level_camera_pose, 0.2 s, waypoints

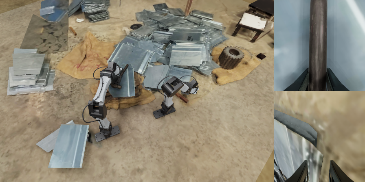R 466 1182 843, 22 73 65, -19 69 -70, 30. L -153 979 766, 18 87 46, 93 0 -37, 21. Camera 1233, 0 83 56, 100 0 0
R616795461522573565481569430030 L462745442518587546593500463021

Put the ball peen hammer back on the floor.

R616798461521573566483569429021 L462744442519587546592500461000
